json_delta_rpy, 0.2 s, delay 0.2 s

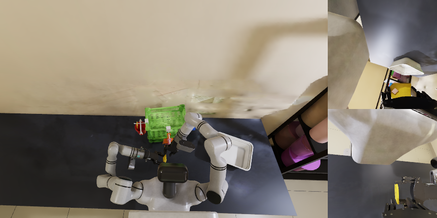R 230 7 357, -33 42 -85, 8 91 41, 34. L 204 40 316, -7 -92 -39, 94 7 -32, 52. Camera -126 14 1422, 54 2 -84, 3 -100 -1

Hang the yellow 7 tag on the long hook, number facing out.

{"right": {"position": {"x": -1.0, "y": 1.8, "z": -4.4}, "rotation": {"roll": 0.0, "pitch": 0.1, "yaw": 0.1}, "grip": 0.33}, "left": {"grip": 0.17}}
